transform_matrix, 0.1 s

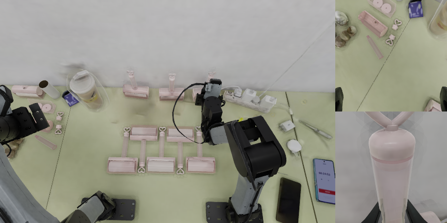R 488 -148 100, 98 -6 -20, -6 -100 0, 20. L 216 410 314, 36 30 -88, 51 -85 -8, 98. Camera 57 11 811, 39 1 -92, 3 -100 0
right matrix: 0.197 -0.065 0.978 0.488 -0.009 -0.998 -0.064 -0.148 0.980 0.004 -0.197 0.100; gripper: 0.020
left matrix: 0.779 0.515 0.357 0.216 0.426 -0.853 0.301 0.410 0.460 -0.083 -0.884 0.314; gripper: 0.098

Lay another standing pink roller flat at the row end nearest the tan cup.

right matrix: 0.176 -0.067 0.982 0.474 -0.016 -0.998 -0.065 -0.149 0.984 -0.004 -0.176 0.135; gripper: 0.000
left matrix: 0.780 0.514 0.358 0.216 0.425 -0.854 0.301 0.410 0.460 -0.082 -0.884 0.314
